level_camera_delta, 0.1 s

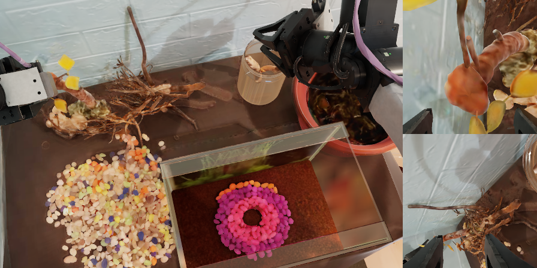R 106 507 382, -65 53 55, 46 84 -27, 29. L -311 591 342, 34 73 59, 27 52 -81, 55. Camera 754, 0 92 38, 100 0 0

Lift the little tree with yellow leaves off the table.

R500500500500500500499 L506502513505503501501
